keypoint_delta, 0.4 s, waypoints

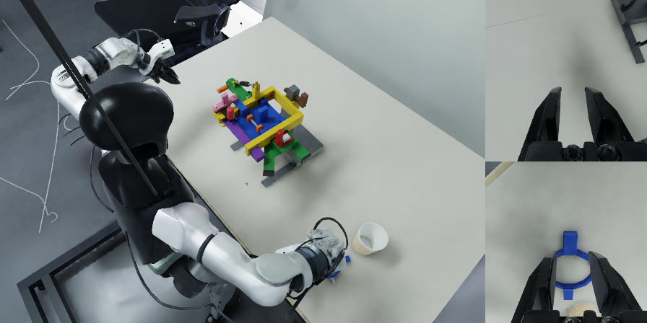R 175 786 182, 5 100 2, -15 -1 99, 29. L -204 662 710, 63 75 19, 36 -7 -93, 24. Camera 824, 0 85 52, 100 0 0

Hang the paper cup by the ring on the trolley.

R503523501502499495501500503 L500500500500501496497501505
